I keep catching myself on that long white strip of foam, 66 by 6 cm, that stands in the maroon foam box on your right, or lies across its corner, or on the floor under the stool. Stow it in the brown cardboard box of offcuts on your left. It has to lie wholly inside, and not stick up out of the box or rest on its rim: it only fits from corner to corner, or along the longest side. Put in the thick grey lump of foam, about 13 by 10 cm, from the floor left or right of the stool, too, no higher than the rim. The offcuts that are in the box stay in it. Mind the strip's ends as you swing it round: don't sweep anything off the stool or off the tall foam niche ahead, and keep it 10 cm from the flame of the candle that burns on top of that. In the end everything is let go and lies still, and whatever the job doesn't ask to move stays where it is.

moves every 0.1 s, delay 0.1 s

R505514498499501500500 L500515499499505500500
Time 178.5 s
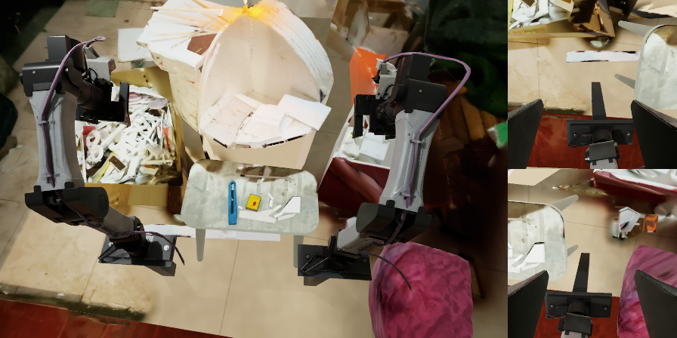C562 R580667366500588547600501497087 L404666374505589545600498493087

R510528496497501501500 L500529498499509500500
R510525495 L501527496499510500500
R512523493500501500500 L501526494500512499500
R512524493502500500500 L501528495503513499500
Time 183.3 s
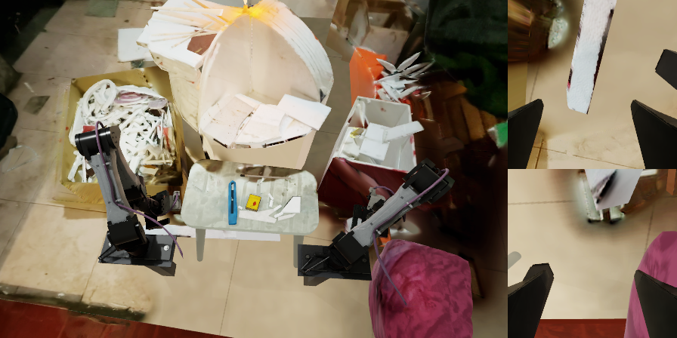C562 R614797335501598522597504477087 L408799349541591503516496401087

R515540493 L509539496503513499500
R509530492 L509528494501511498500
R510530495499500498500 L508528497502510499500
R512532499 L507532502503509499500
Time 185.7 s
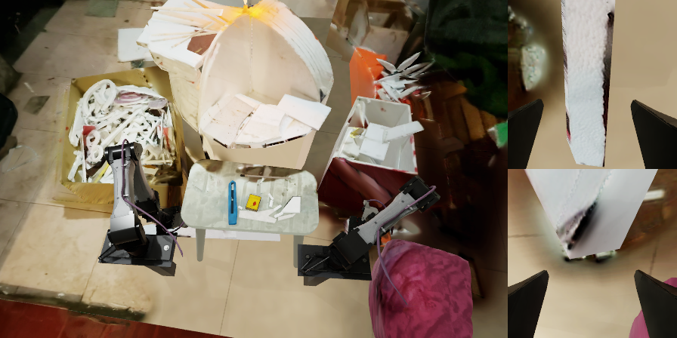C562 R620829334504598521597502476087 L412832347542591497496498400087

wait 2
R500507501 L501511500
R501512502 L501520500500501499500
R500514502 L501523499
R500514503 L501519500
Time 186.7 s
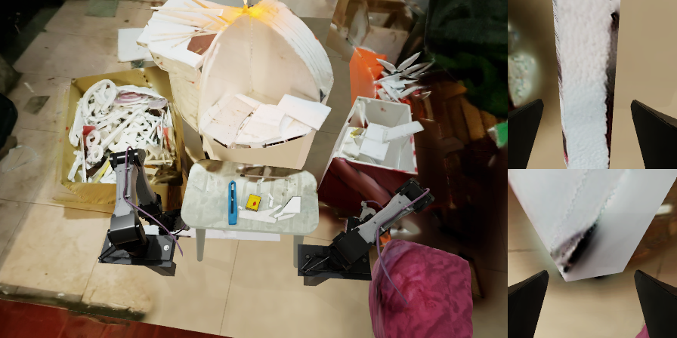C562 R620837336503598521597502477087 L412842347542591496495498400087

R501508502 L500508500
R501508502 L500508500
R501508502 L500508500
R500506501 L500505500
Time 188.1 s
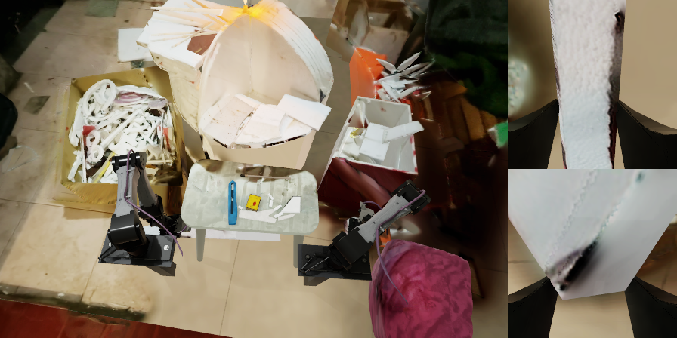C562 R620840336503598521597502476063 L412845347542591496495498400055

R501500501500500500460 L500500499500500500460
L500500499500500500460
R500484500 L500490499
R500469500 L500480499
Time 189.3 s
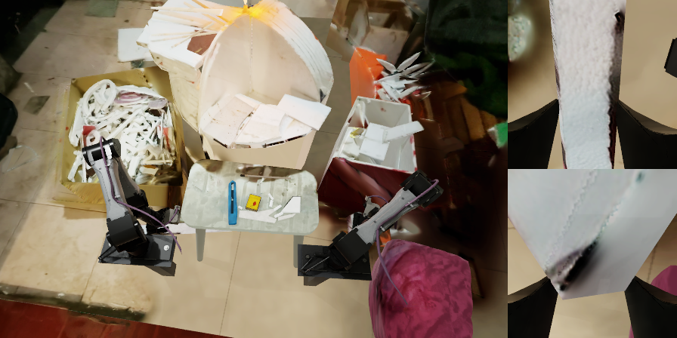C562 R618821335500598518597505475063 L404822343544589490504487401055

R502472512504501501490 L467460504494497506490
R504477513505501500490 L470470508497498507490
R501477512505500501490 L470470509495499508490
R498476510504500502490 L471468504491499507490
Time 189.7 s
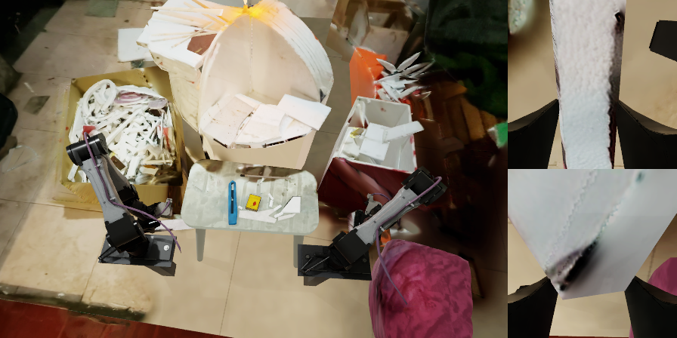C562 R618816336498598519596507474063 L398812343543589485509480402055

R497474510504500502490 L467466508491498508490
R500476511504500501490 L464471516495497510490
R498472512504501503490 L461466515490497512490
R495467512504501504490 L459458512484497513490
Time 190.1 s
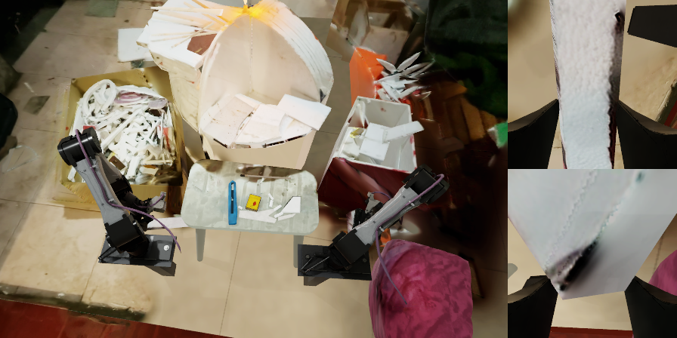C562 R615810336493598518596511473063 L392801342542587473511465407055

R499473513505501502490 L465469511488498512490
R502482512506501500490 L470484515497499512490
R501489509505500500490 L481492508499499509490
R500491506504500500490 L487492502499500506490
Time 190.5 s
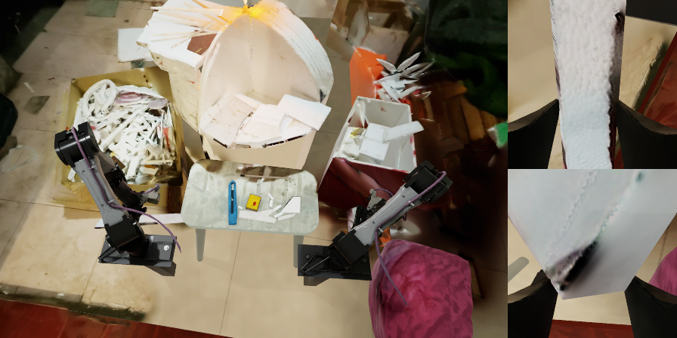C562 R614805337491598519595514472063 L386795344537586465514457411054

R502491507503500499490 L489492503499500505490
R502491507503500499490 L489492504500500505490
R503492507503500499490 L490493505501500504490
R502495505 L493495505501500503490
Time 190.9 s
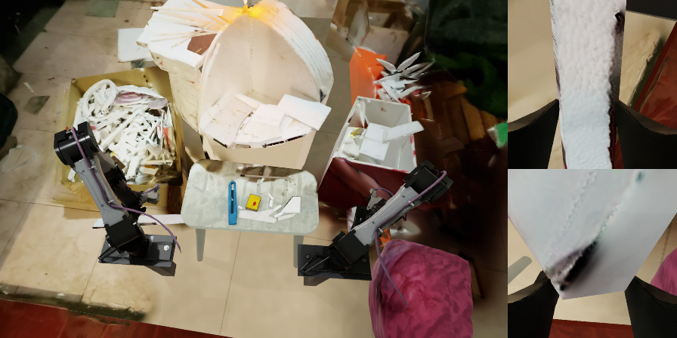C562 R614804338491597521595514472063 L384793344534587464515457411054

R500498503 L496498501
hold
hold
hold
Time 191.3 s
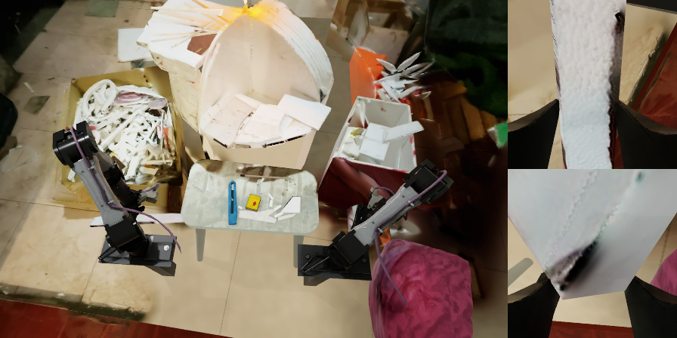C562 R613803339491597522595515473063 L383793344533587464516457411054

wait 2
R497491501500500502490 L491487502492499503490
R493481501500501504490 L482473504485498506490
R491473503501501505490 L472466508482497511490
R490472505502502505490 L467463510482497515490
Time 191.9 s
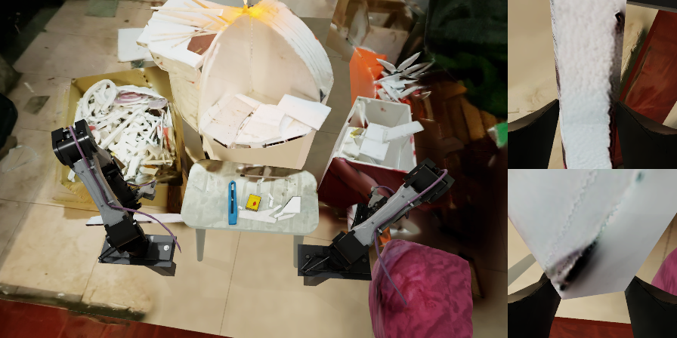C562 R612798339488597521594518472063 L379785344533581451518444419054

R487472505502502506490 L466461506481496517490
R485471504502502507490 L465459504481495518490
R484470503502502507490 L464456499482493519490
R484469504502503507490 L463455495482491520490
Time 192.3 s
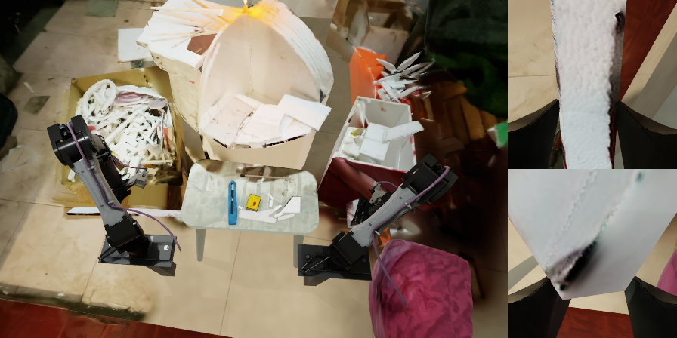C562 R608788340482596523593524471063 L370770346526572436530431435054

R483467505502503508490 L461453485486489522490
R482467505502503508490 L460451481489489524490
R485472505502502507490 L464455477493491522490
R487478504502502506490 L467461479497493520490
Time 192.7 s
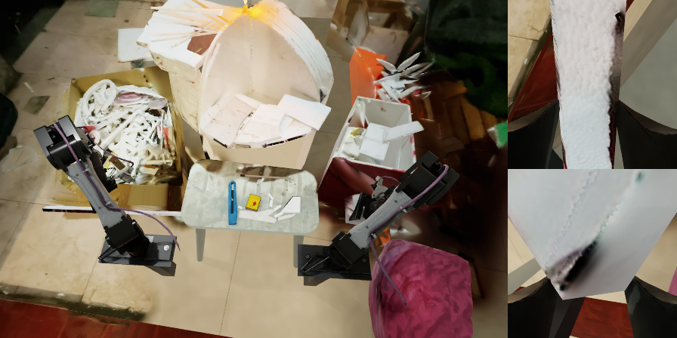C562 R603777341476594524590531469063 L360756341522566429549429449054

R488483502501502505490 L472466478498495517490
R490488501500502504490 L482475480497498511490
R490488501500501504490 L484477478497499509490
R490487500500501505490 L483476475498499509490
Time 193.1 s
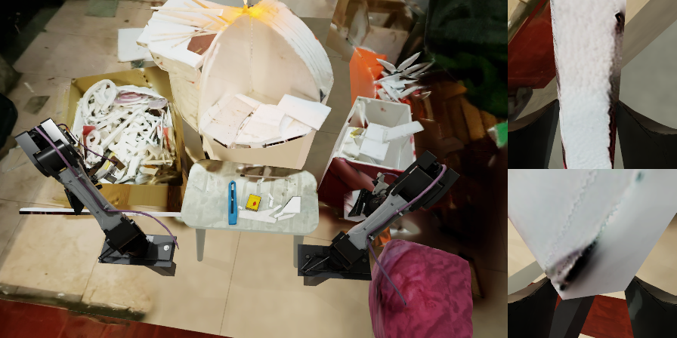C562 R600771342473593526588535468063 L350744334516570430564439453054

R489484500501501505490 L480471472499499510490
R492488501501501504490 L483477478499500509490
R492488502501501504490 L484476479500501508490
R490487501500501504490 L485475477500502506490
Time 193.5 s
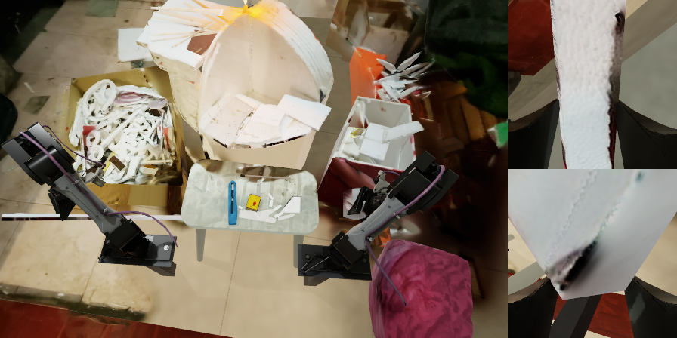C562 R598766342470592527587538467063 L345736328512572431571446455054

R489484502501501504490 L483470474502501507490
R492487502501501504490 L485476480501502505490
R491488501501501505490 L487476481502503504490
R490487500500501505490 L488475480502504502490
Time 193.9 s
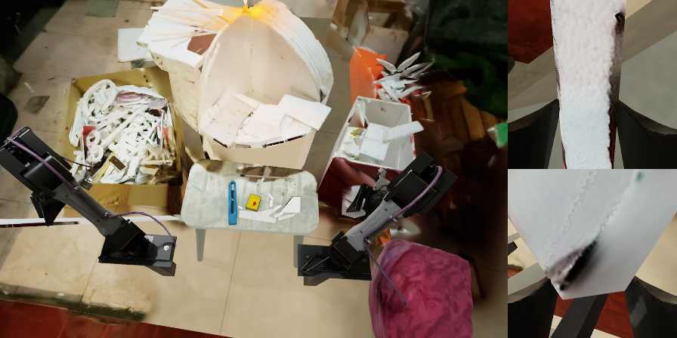C562 R595761342466590527585542467063 L340726320507576435577455455054

R490483502501502504490 L487469476503503503490
R493486503501501503490 L489474481502504502490
R492487502501501504490 L490474482502504502490
R490486501500501505490 L489473482503504501490
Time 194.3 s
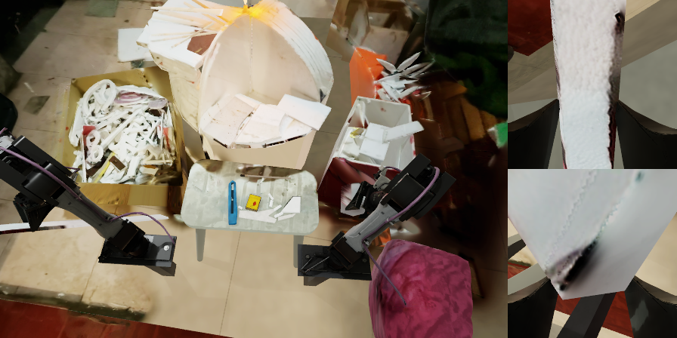C562 R592756342464589528583544466063 L337717314503579439579461454054

R490483502501501505490 L487467479505504502490
R493486504502501503490 L486472485505504503490
R493485504502502503490 L487471487505505503490
R491483503501502505490 L488470485506505502490
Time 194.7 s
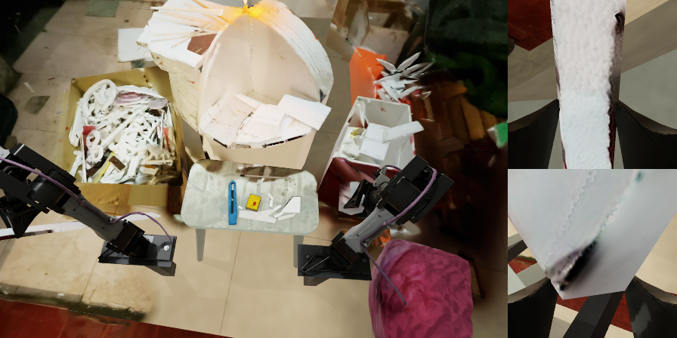C562 R590751342461588529581547465063 L334707307500583444581467452054

R489480503501502506490 L488465482507504503490
R492485504501501504490 L489471487507504503490
R490477506502501505490 L492466486511504503490
R485467506503502507490 L493459482516504503490
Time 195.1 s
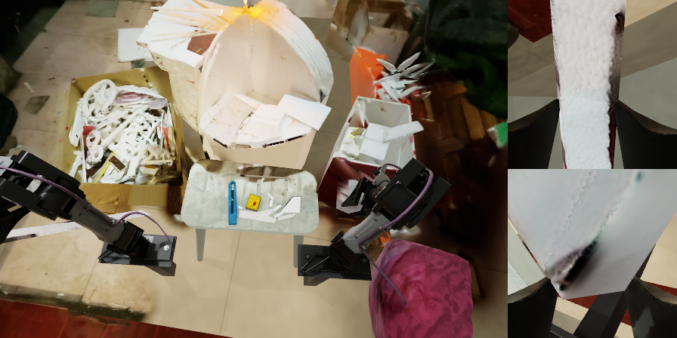C562 R585745341456585528578552464063 L332696300496586450583474450054

R483460509504503507490 L496462490520503505490
R484458513505503507490 L498472504522503507490
R489468512504503506490 L500489514519504503490
R489473511504503506490 L501506527517501500490
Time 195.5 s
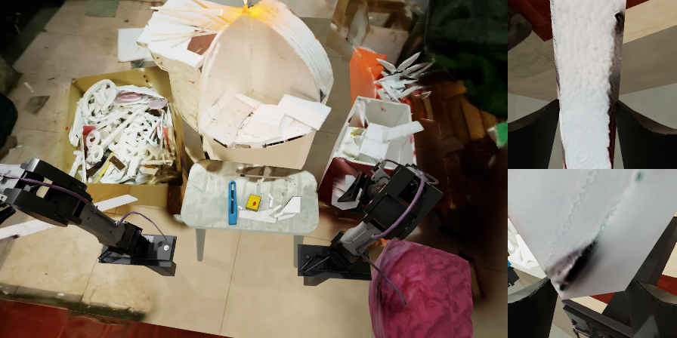C562 R579734341451582530573558463063 L332684295489593464585490448054

R487473509503502506490 L502516538516498500490
R485470509503502506490 L503519545516495501490
R487472510504502505490 L506524548515494501490
R487474510504503506490 L507527548514492500490
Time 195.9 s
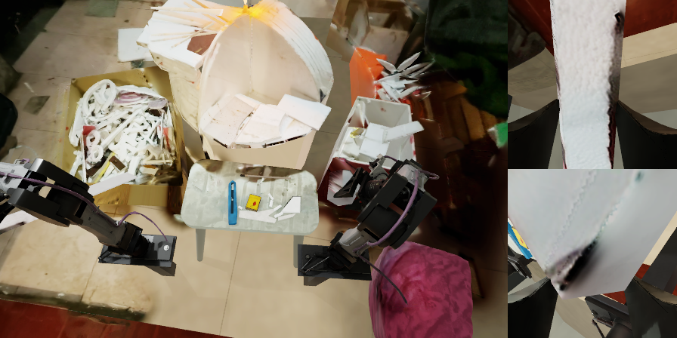C562 R573726342446578532569562463063 L333686304489597478586498449054

R487476508503502506490 L509528548512492500490
R491481508502502505490 L508522538510493499490
R491482508502502504490 L509524537509493498490
R490481507502502505490 L508525538509492499490
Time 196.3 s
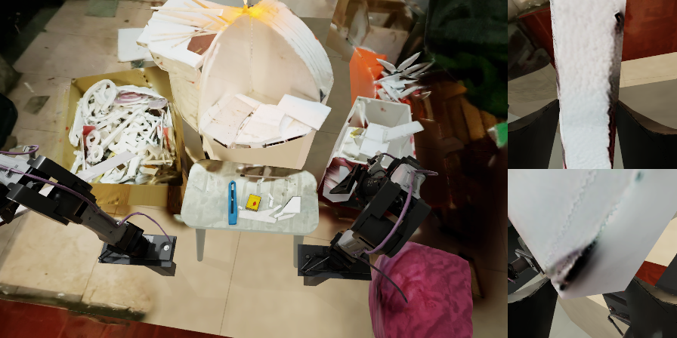C562 R568720342443575534564567462063 L334693316488598487590505456054

R488478507502501505490 L510530544509493498490
R491482507503501504490 L510525535507494497490
R491483508503501504490 L511527535507494496490
R489482506502501505490 L511530538507493496490
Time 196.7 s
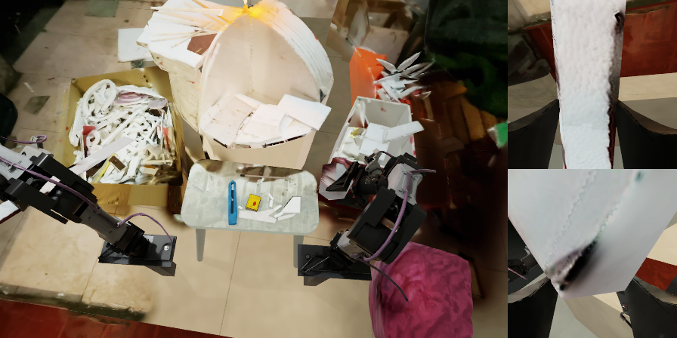C562 R564715342440572535562569463063 L336698327487599494592510462054

R487480505501501506490 L513535543508493495490
R491483506502502505490 L512532535506494494490
R491483507502502505490 L513533534506494493490
R489482506502501505490 L514534537506495494490
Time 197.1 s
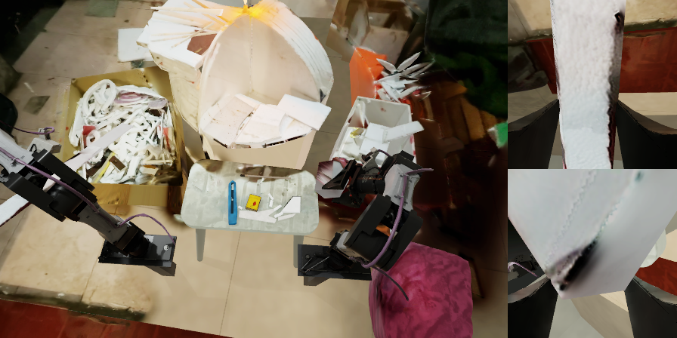C562 R559711342437569536558572463063 L338704337487599500594513468054

R486481505501501506490 L517537542506495494490
R490484505501501505490 L516533533505496493490
R489484505501501506490 L517533532505495493490
R487484505501501506490 L517534534505495493490
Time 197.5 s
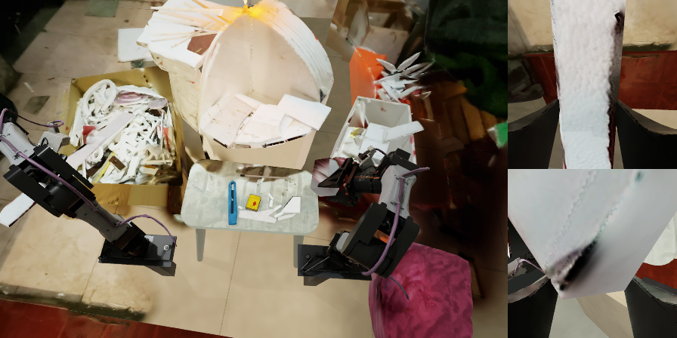C562 R555708342435567536555575463063 L340710346488599506595514472054

R485482504501501506490 L520538540506496493490
R488485504501501506490 L518534532504496493490
R488486503500501506490 L520533530504496492490
R486486502499501507490 L520534533505496493490
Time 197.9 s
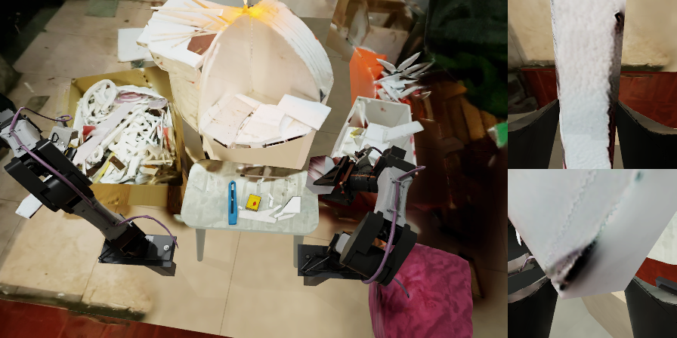C562 R550704342432563537552577464063 L343718357489599512596514477054

R484485501499500508490 L523538537505496492490
R487488501499501507490 L522534529503497492490
R487489501499501507490 L522534528503497492490
R486489500499500508490 L522535531504496493490
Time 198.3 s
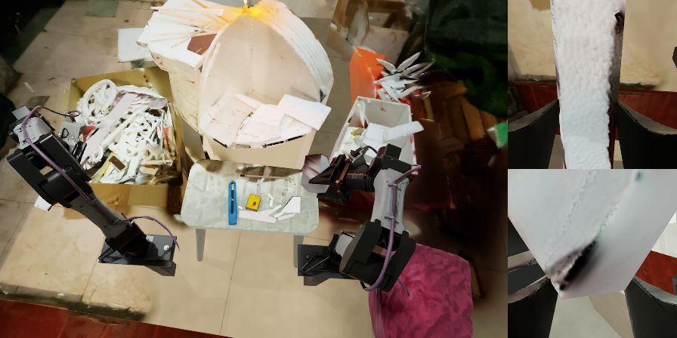C562 R546700341429559537548580464063 L347725366490598518597513482054

R484489500499500508490 L525539535505497492490
R487492501498500507490 L525535527503497492490
R487491500498500507490 L525535525503497491490
R486491499498500508490 L525536529504497492490
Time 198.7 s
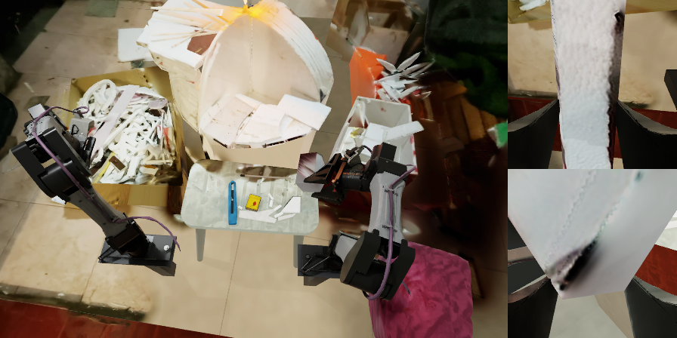C562 R541697341425556536544582465063 L350732376492597524598512486054

R484490499498500509490 L528540533504498492490
R487491499498500508490 L527536524502498492490
R488491499497500508490 L527535523502498491490
R487491499497500508490 L526536526503498492490
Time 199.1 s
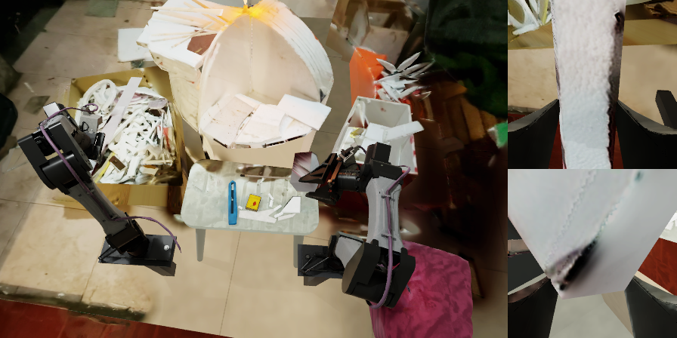C562 R537694339422551536540585466063 L354739385494595530599510489054

R485490499498500508490 L529540530504498492490
R488491499497500507490 L528535523502499492490
R488491498496500508490 L528536521501498492490
R487491499496499509490 L527537525502498492490
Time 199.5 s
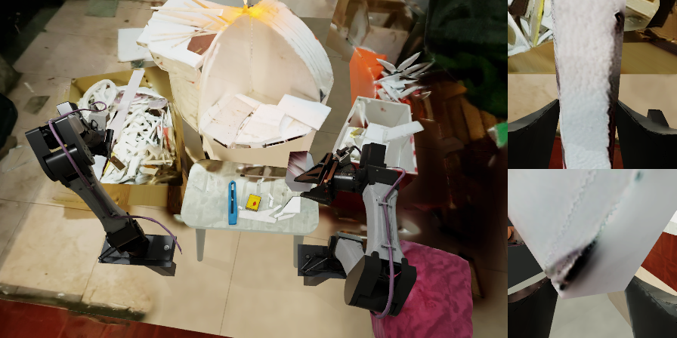C562 R533692339419546535535587467062 L359747394496593535599508492054

R486489498496499509490 L529541529503498492490
R489491498495499508490 L526534524503499493490
R489490498495499508490 L524531526503499494490
R488490498496499508490 L523531531504499494490
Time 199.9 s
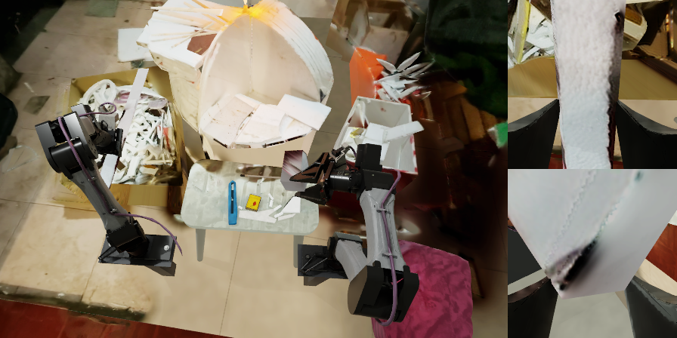C562 R529689337415541534530589467062 L364755401498592539600504495053

R486488498496498509490 L525536535504500494490
R489491498495499508490 L523531527503500494490
R489491498494499508490 L521532526503500495490
R489490498494499508490 L519533529504500495490
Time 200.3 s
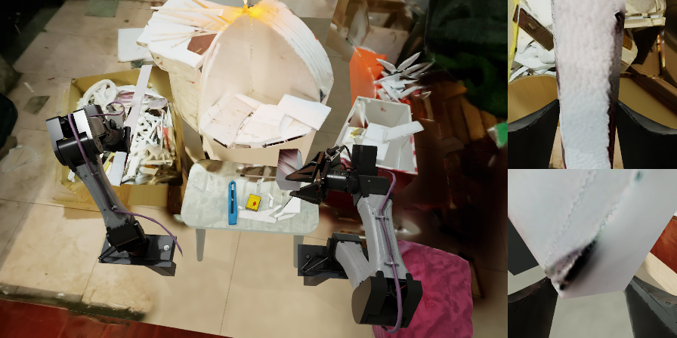C562 R525685336412535532525592468062 L368764409500590543600501497053

R489488498494498509490 L520535531504501495490
R490490498493498508490 L521535525502501495490
R491492498493498507490 L517531521502501496490
R492493499494499506490 L512526518502501497490
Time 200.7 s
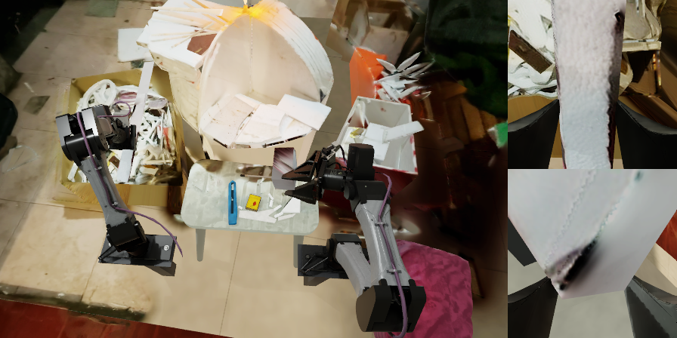C562 R521681335409529529519593468062 L370772417501589546600500498053

R494494500495499505490 L509523515502502498490
R495496500495499504490 L509522513502502498490
R496497501495499504490 L510521511501502498490
R496498501496499503490 L511520509501502498490
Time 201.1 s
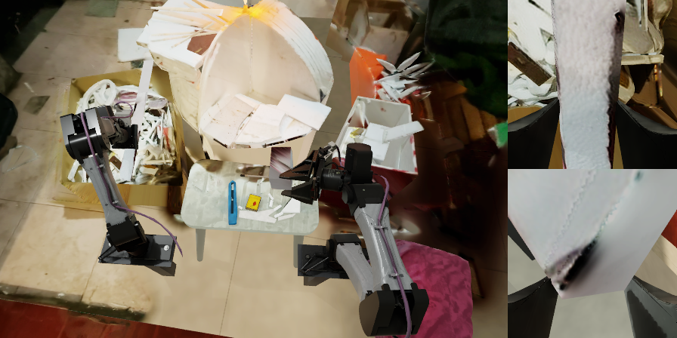C562 R519679334407525528515593467062 L369775420501588548600500499053

R496498501496499503490 L511520509501503498490
R496498501497499502490 L511520510501503499490
R497499502497500502490 L511520509501503499490
R498500503 L512517507501503498490
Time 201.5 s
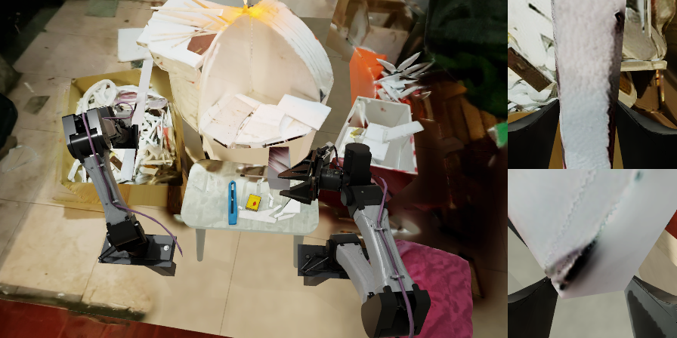C562 R518678334406523527513593466062 L369777422500587549600500499053

R499501503 L512515505500503498490
R500502504 L511513505500503498490
R500503504 L511513505500503498490
R500503504 L512514503500503498490
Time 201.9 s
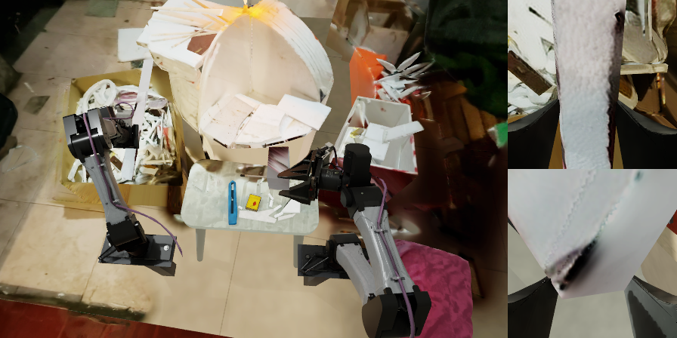C562 R518677334406522527512593465062 L369777423500587550600501499053

R500503504 L513515502499503498490
R500502503 L512513501499502498490
R500502502 L508507502
R500501501 L502500503
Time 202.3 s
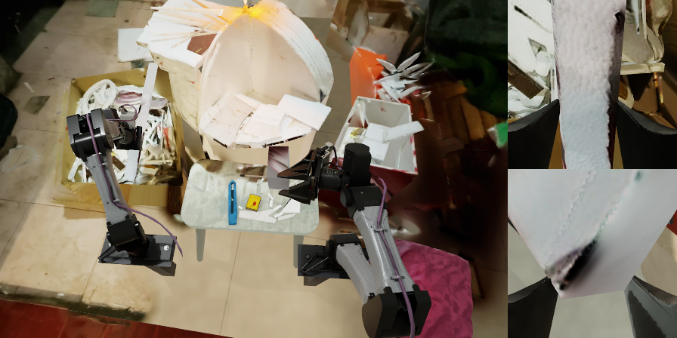C562 R518677334406522527512593465062 L372782423503587548600498496053

L498498503
L498498502
hold
hold
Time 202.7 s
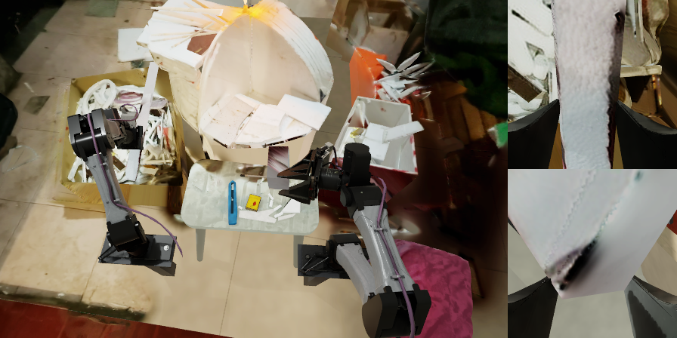C562 R518677334406522527512593465062 L372781424503587549600498497053

hold
L499512502501500501490
L498524504502501502490
L499536501
L501540495
L502535495
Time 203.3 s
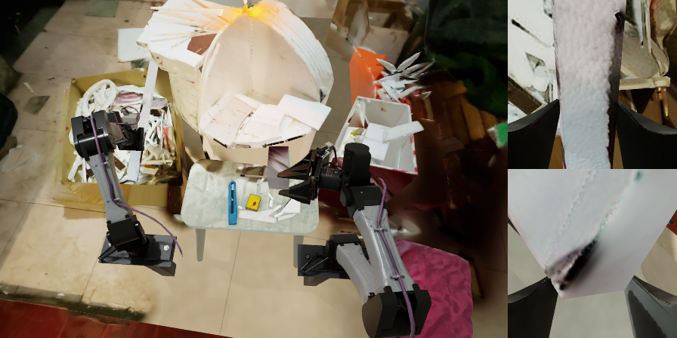C562 R518678334406522527512593465062 L371788426502585552600500497053

L500520499
L499514501
L499512502
L500515500
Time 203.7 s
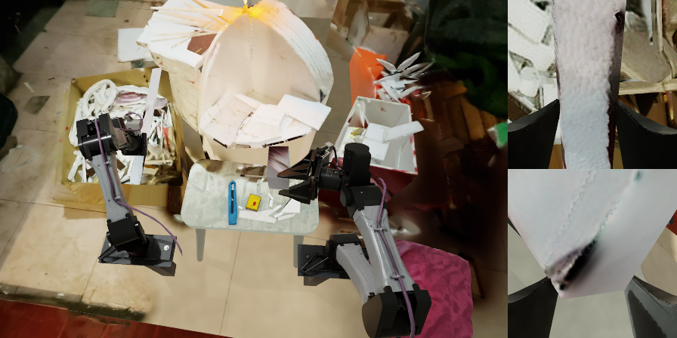C562 R518678334406523527512593465062 L371796426502585552600500497053

L501516497
L501515497
L501512498
L500510500
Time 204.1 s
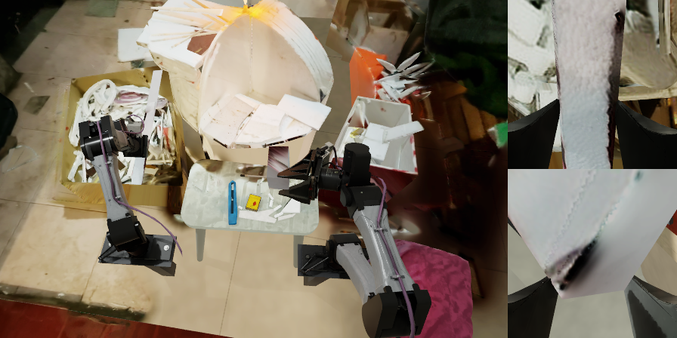C562 R518678334406523527512593465062 L371801425502586551600499497053

L500511499
L501510499
L501507497
L501505497
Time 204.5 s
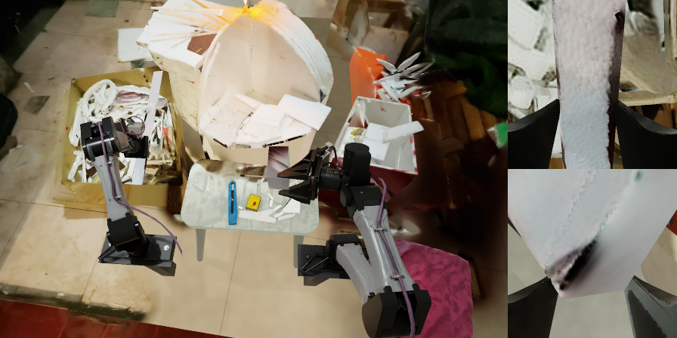C562 R518678334406523527512593465062 L371803426502586552600499497053

L501503498
L501503498
L501503498
L501503498
L501503498
L501502498
L501502498
L500501498
L500501498
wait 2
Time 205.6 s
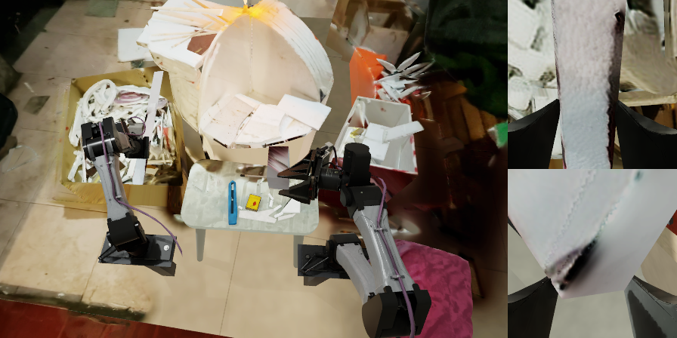C562 R518678334406523527512593465062 L372803426502586551600500496053

hold
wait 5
L500501499500500500526
L500501499500500500526
L500501499500500500522
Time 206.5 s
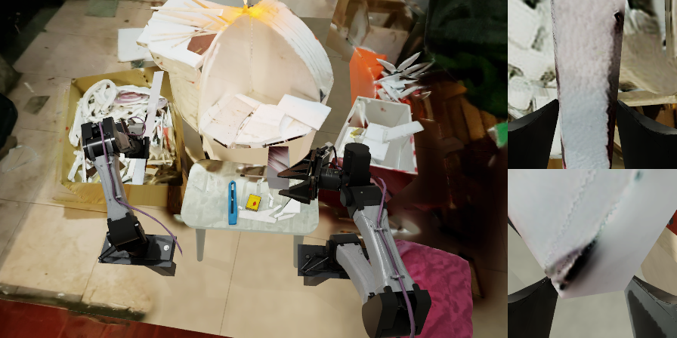C562 R518678334406523527512593465062 L371803426502586551600500496077

hold
hold
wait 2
L500485499
L500471499
